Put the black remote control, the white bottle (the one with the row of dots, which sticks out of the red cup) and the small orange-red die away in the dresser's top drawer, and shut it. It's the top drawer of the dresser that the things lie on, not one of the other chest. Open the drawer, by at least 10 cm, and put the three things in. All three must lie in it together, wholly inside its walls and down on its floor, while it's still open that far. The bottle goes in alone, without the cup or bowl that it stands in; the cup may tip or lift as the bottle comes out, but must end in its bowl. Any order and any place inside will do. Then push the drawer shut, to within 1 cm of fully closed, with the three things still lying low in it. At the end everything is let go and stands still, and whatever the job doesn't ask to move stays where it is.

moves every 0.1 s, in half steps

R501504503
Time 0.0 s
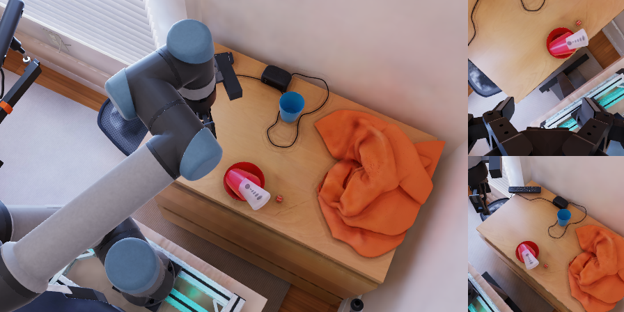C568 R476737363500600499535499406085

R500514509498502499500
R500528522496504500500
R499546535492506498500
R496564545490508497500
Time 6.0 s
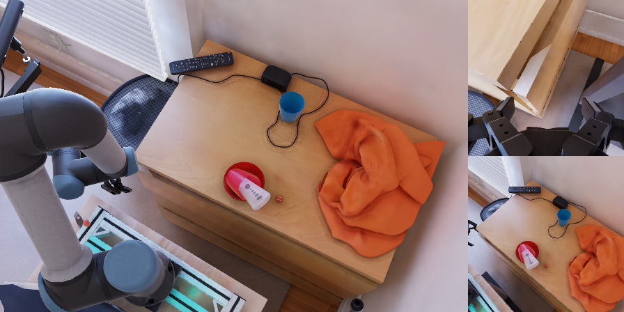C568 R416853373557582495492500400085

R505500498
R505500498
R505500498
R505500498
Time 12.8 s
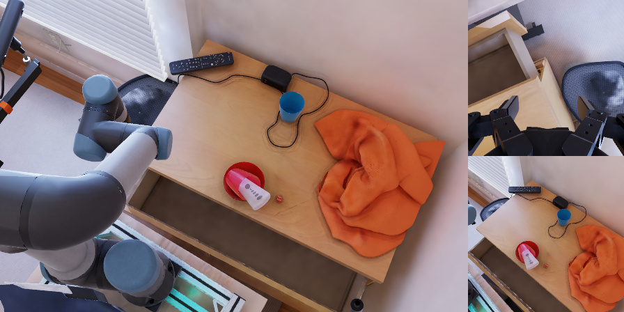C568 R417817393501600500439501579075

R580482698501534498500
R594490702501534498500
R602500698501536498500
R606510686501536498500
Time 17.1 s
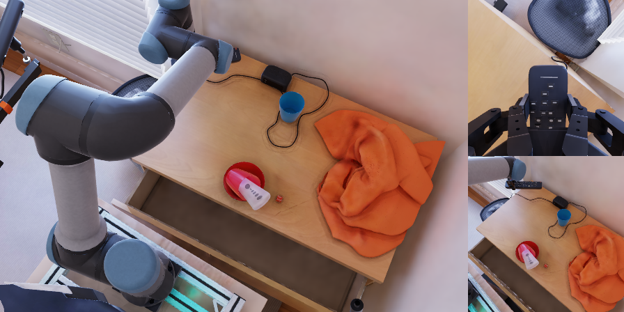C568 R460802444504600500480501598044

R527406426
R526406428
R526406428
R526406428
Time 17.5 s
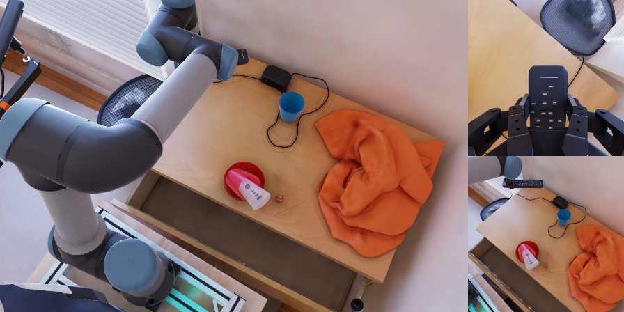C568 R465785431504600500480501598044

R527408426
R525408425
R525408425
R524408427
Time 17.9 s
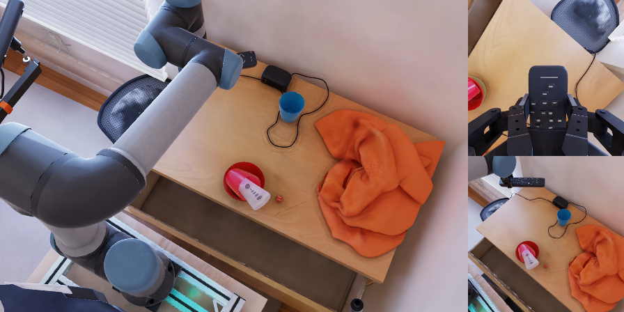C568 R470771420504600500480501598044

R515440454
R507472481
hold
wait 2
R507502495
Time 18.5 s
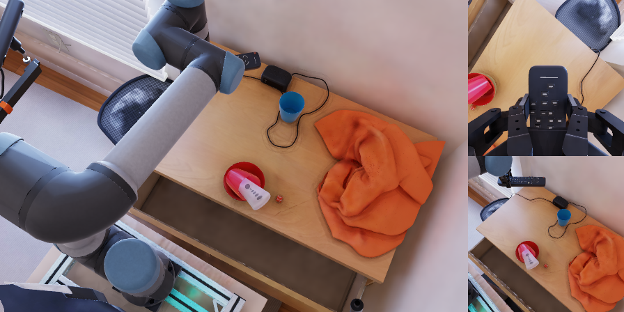C568 R472764414503600500480501598044

R528512478496504503490
R559526451493508505490
R589542421490514511490
R608556390489518514490
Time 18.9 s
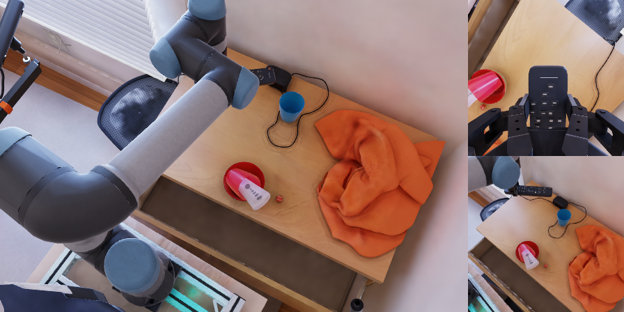C568 R483769404499600496486504599044

R614566364489522519490
R612570341490524522490
R601574322491526524490
R583574309493528528490
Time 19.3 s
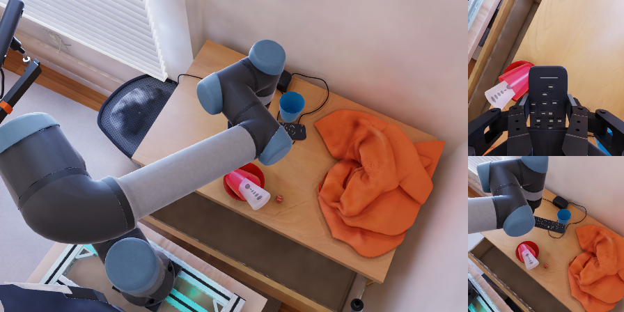C568 R504781375484598491500510600044

R559574304496530531490
R535570308502530532490
R512566317508532530490
R493560335511530528490
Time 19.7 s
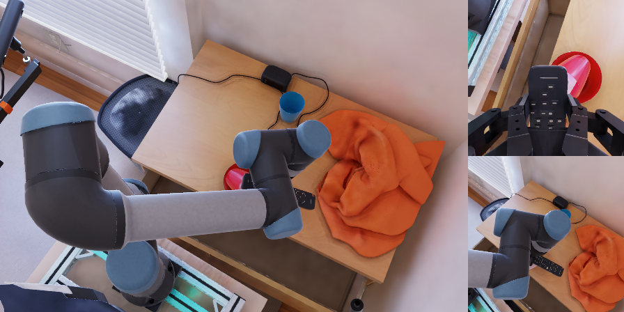C568 R510794341465593497518509598044

R476554355512530526490
R467546380514526522490
R462538404515524519490
R464530427515520514490
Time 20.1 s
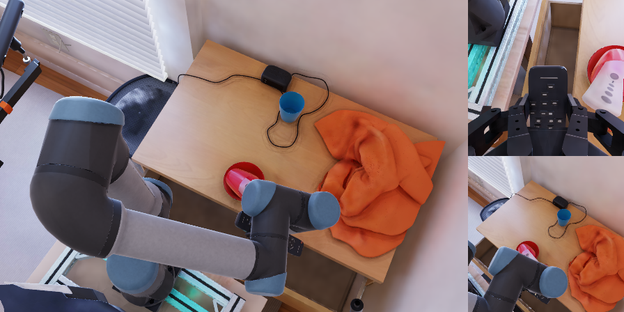C568 R506801321454588510531505595044

R469522450511516510490
R479514470506510505490
R488506488503504504490
R495504497
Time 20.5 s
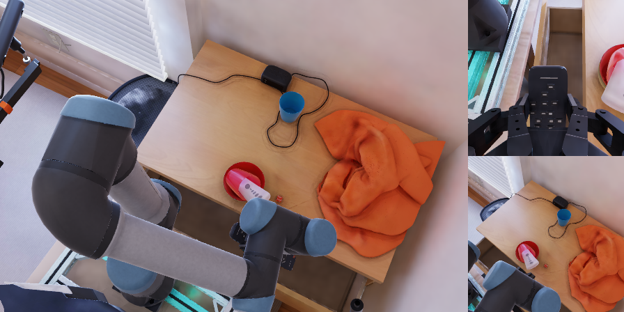C568 R502804314452586518538502592044

R496502503
hold
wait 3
R504512497
R507522495
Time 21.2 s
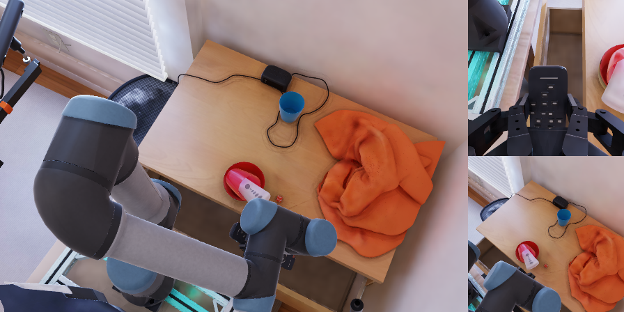C568 R502804314451585519538502593044

R512530493
R512530493
R512530493
R511530492
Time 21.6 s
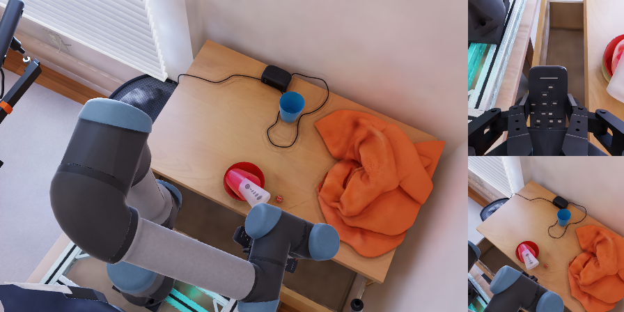C568 R504810313451585519538502593044

R513530491
R511524492
R508524493
R507526495
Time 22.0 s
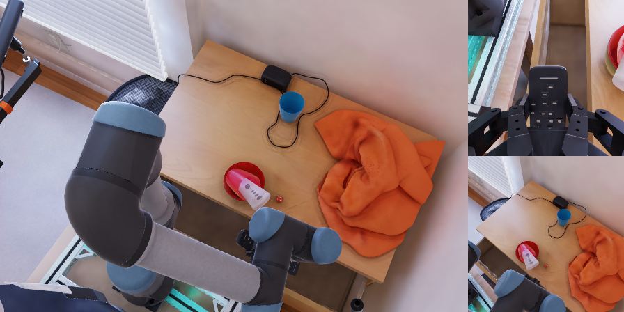C568 R507815312451585519538502593044

R507532495
R507534495
R507534495
R507534495
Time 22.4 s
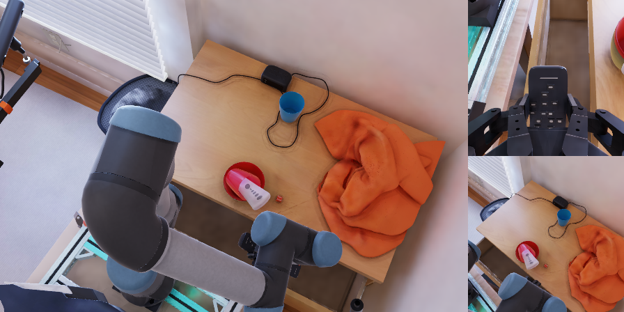C568 R508820311451585519538502593044

R507532495
R505524494
R504524495504496497490
R505528498506492496490
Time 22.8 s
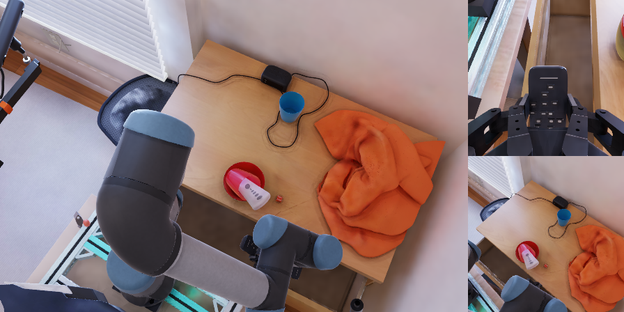C568 R509825311451585519537500593044

R506534501509488495490
R508534502511488496490
R506532501511488496490
R504524500508492497490
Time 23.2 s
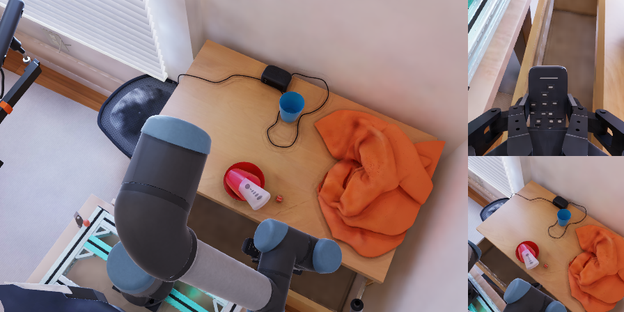C568 R511831311452585521530493595044

R504524500506492496490
R506526501507490495490
R508532502510488494490
R508532502512488494490
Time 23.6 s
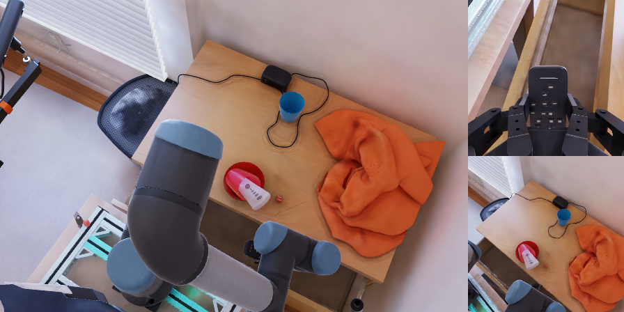C568 R512836311454586522523488597044

R508534502512488494490
R506524501506492496490
R506522501507492495490
R506524501508490493490
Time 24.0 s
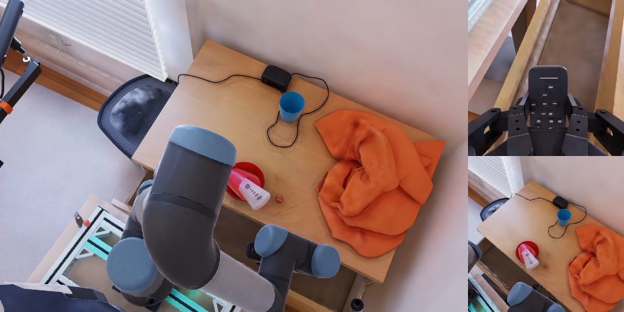C568 R513840312455586524517482597044

R510532503511486492490
R510532503509486491490
R506522501507490495490
R508522502509488491490
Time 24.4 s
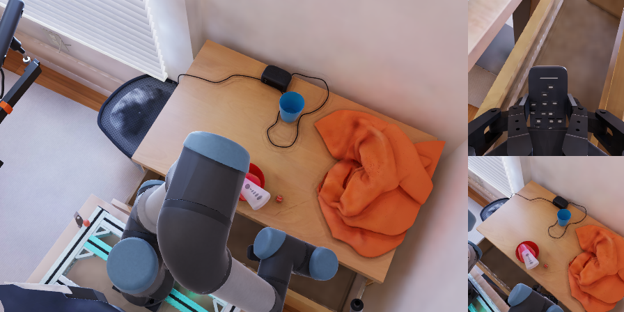C568 R515845312457587525508476597044

R510526503510486489490
R512532503511482486490
R507524503508488488490
R507524503509486486490
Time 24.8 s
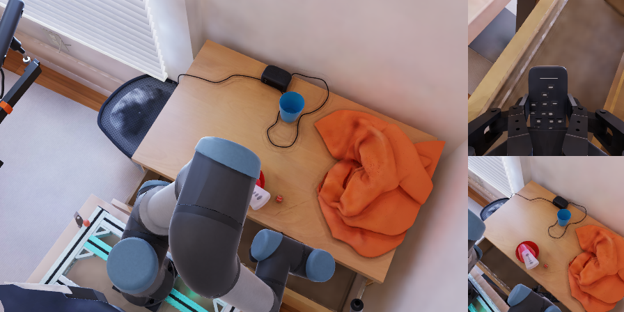C568 R517850313462589526497470595044

R510526503510484485490
R512532503510480483490
R512532503510482480490
R512532503508482479490
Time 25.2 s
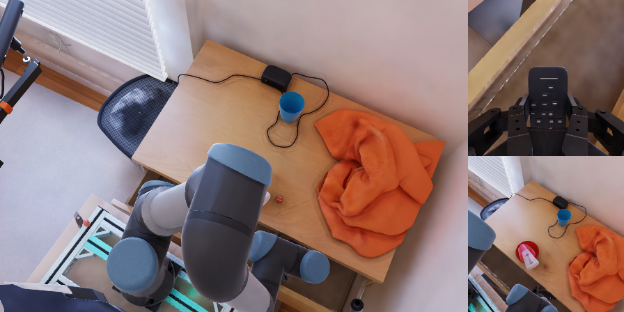C568 R519855313469591528482466592044

R510528503506482478490
R511528501502484481490
R509530500499486484490
R510534498496488485490
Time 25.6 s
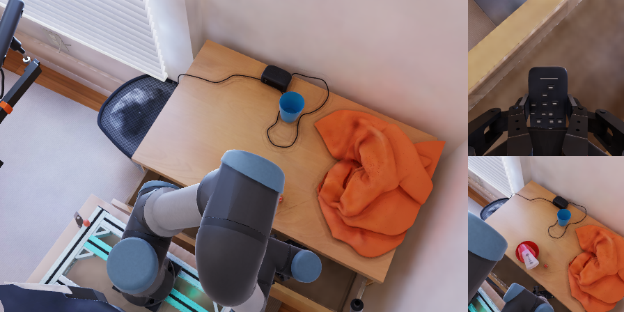C568 R521861313478594526469468590044

R507530499498488486490
R507528499494492488490
R507528499492496489490
R508532497489498490490
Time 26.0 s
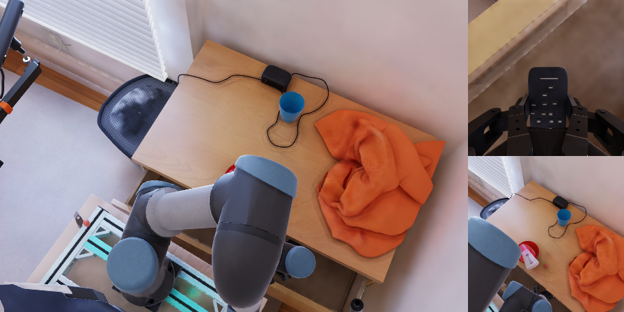C568 R522865313483596522463473589044

R506530496491498491490
R506530496487500494490
R506530496485504495490
R507532495482504496490
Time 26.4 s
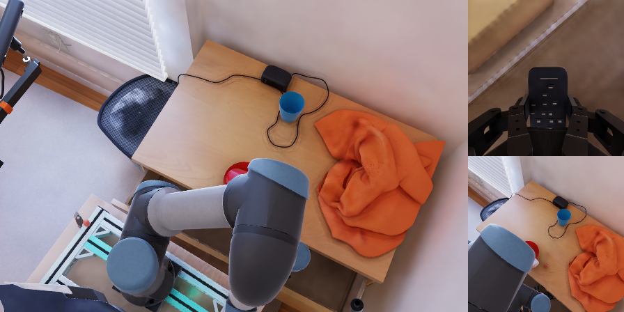C568 R524871313488598514462483591044

R507530495485504495490
R506528492482506496490
R505530489482510496490
R506530487481512498490
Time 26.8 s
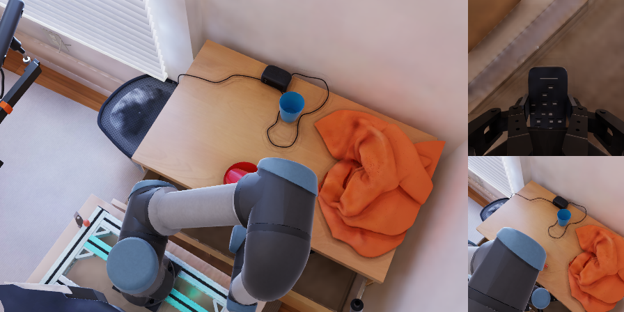C568 R525876311491599504465493594044

R505526489486512498490
R505520489488510497490
R503512493493506497517
R502506496496502498517
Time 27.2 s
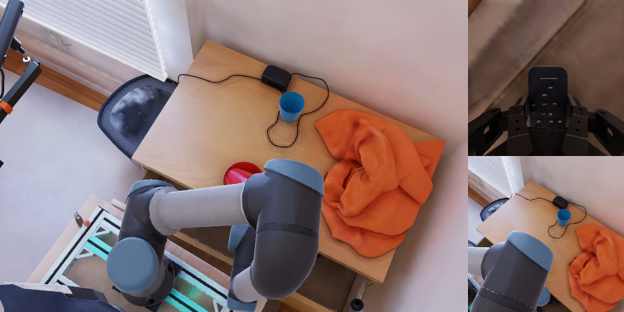C568 R525880310493600497472500596046

R503500499498500499517
R503500499500500500512
hold
hold
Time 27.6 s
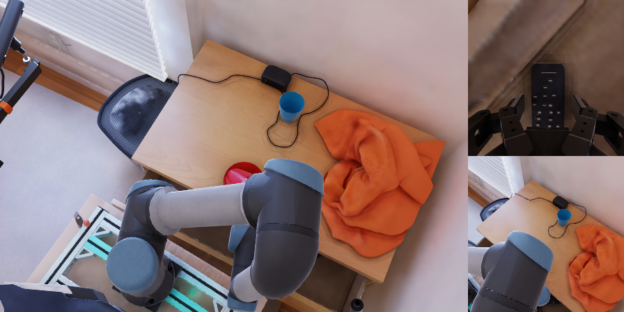C568 R525880310492600497472500596060

hold
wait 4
R500486504504488495500
R502474510511476492500
R500462513516466490500
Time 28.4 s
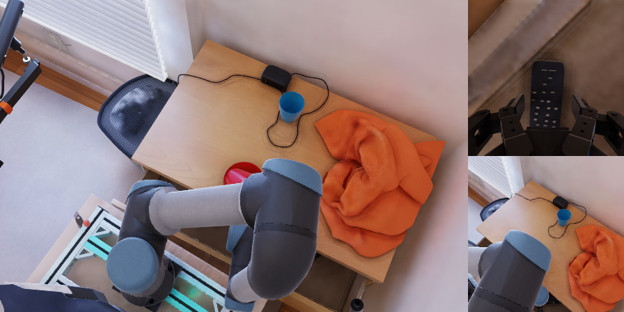C568 R525878310495600499465499594060

R499460515519464489500
R498456514517464488500
R499456515516464485500
R498452513516464485500
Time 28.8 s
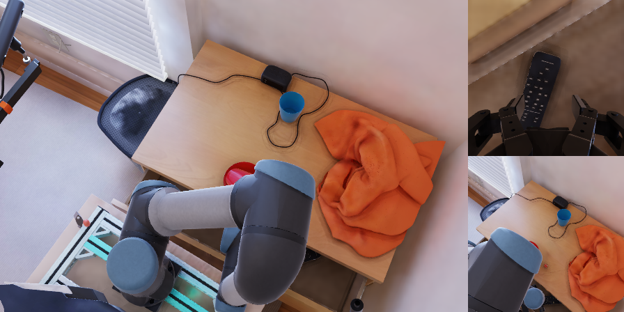C568 R526871313501600509445493583060

R496452513516464485500
R494448513514464485500
R494446513515464483500
R492442512515464483500
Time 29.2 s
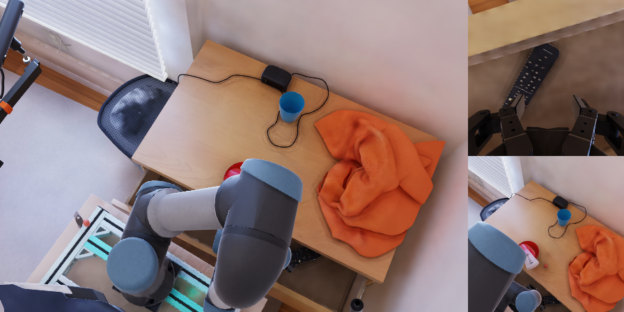C568 R525860315509597521424493565060

R492438512515464483500
R489434513513464482500
R489430510512466479500
R486424511512466479525
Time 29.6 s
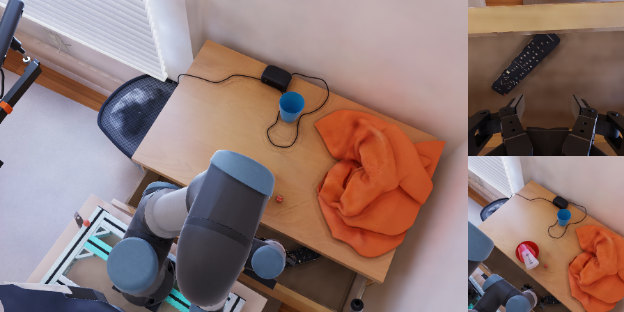C568 R524848317514594532411498546061

R484420510512466479525
R484414510511464481523
R482410509511464481510
R482402509510466478500
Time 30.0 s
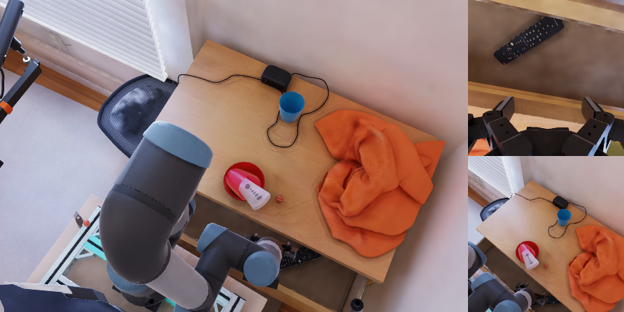C568 R521832319517589542403507525085

R480400510511466477500
R488436507507478486500
R494472504503490495500
hold
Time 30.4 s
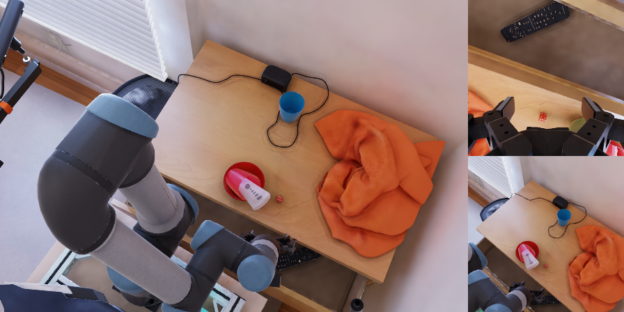C568 R519822320519586547402514513085

hold
hold
hold
R498502504497496501500
R494498513492486503500
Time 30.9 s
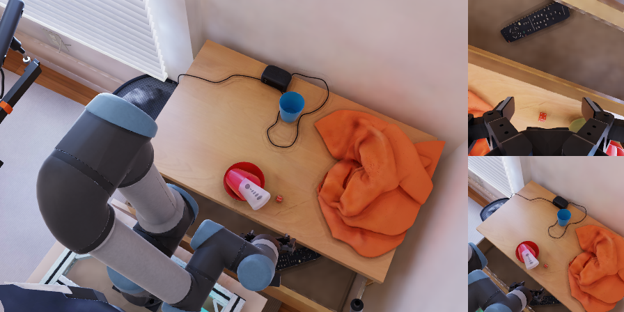C568 R519822320519586547402514513085

R491492522482472505500
R489484532473458505500
R487474540465446503500
R488464548462440502500
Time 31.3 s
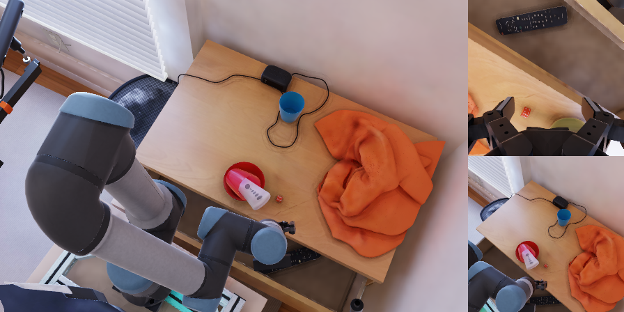C568 R516819326504594534402511483085

R490450553459436498500
R491442556458438495500
R491436556461442493500
R491440551466450492500
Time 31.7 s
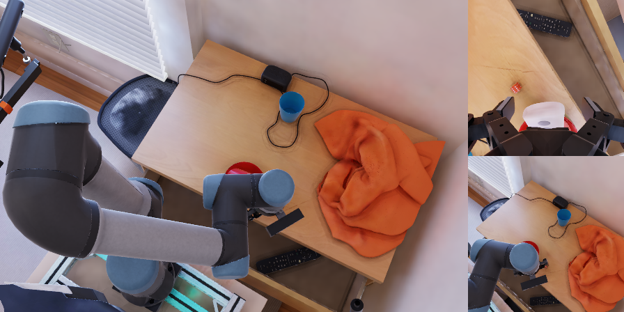C568 R514809336498600510416504446085

R493448541475460492500
R496464527485474495500
R498482513493488497500
R500494504
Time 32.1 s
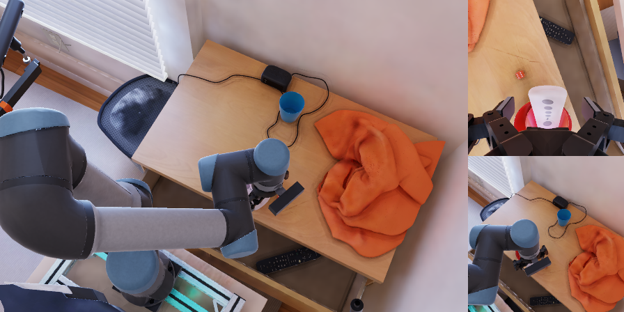C568 R513803340500600500425500434085

hold
hold
hold
R499508502
R499520502
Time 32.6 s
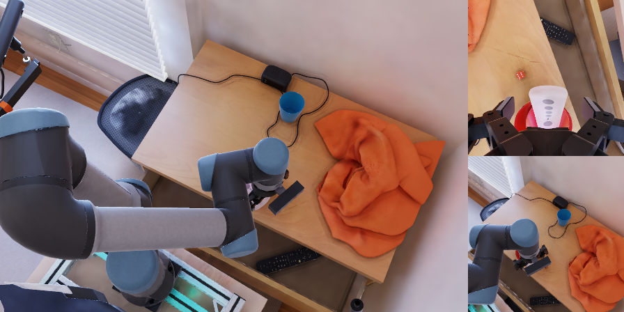C568 R514803340501600500425500434085

R497530501
R497532501
R495534502
R495534502
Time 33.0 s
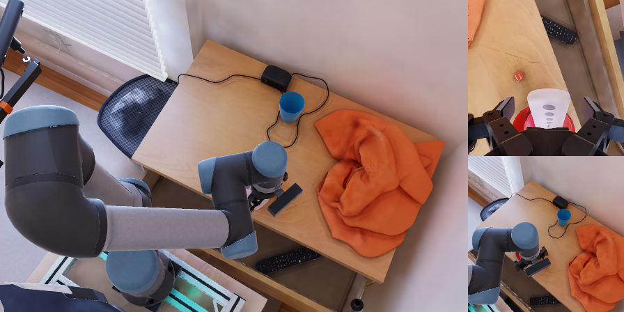C568 R513809341501600500425501434085

R496534500
R498534499
R498532499
R496528498
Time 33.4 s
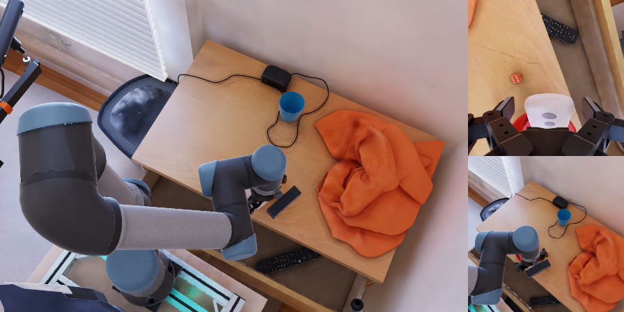C568 R513815341501600500425501434085

R496520498
R496518498
R498510499500502500460
R496506498502502501460
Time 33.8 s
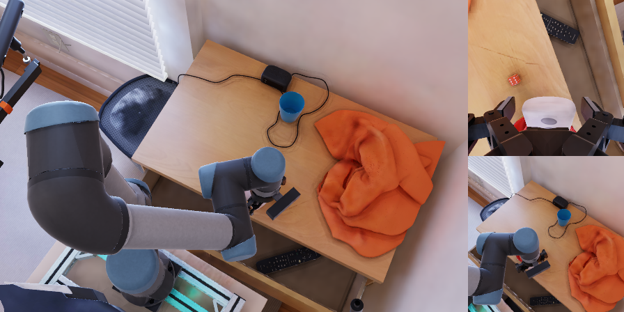C568 R513817341501600500425501434075

R496498498502500501460
R496498498499500502460
R498498499499500502460
R500498500500500500460
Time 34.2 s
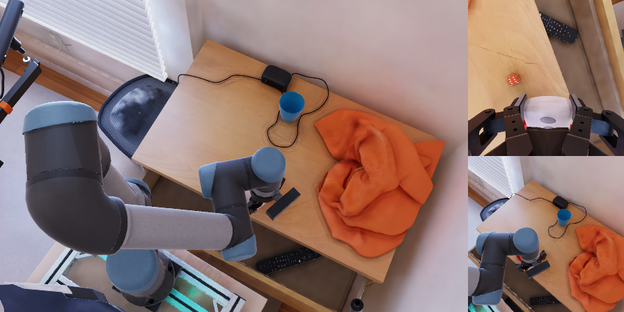C568 R513816341500600500425500434053

R500498500500500500460
R500498500
R503494495495500497490
R507488490493500492490
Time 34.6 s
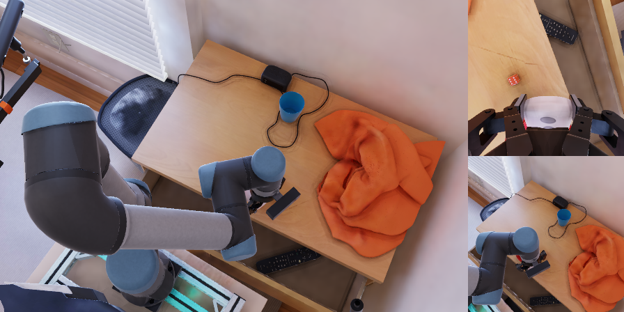C568 R513816341501600499425500434053

R512478484488500488490
R515470483485500486490
R518462480481500484490
R522456477480500482490
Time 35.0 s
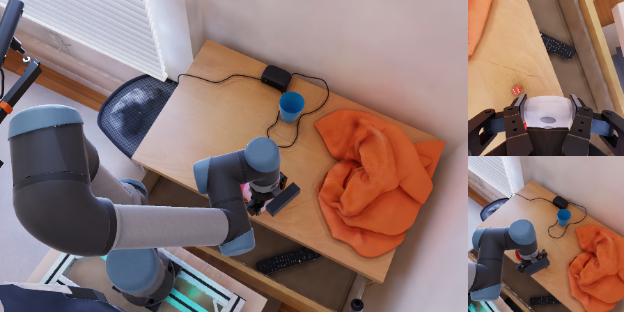C568 R516810337510599489425500434053

R527448471475500477490
R529442467472500475490
R532436466468500474490
R533434465469500472490
